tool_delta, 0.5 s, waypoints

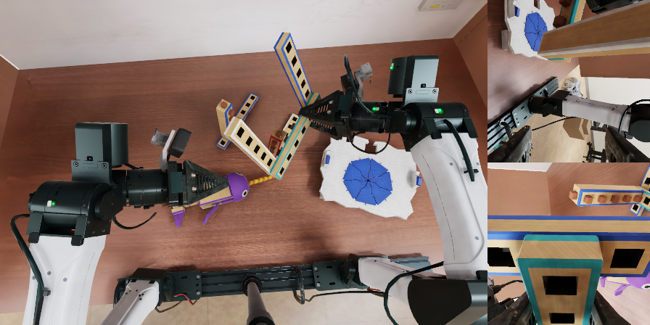R 134 483 269, -86 43 27, 43 90 -8, 31. L -49 447 115, 92 37 14, 39 -91 -12, 46. Camera 786, 0 95 32, 100 0 0

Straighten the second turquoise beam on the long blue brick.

R559510567481491583469 L570456524510571503501
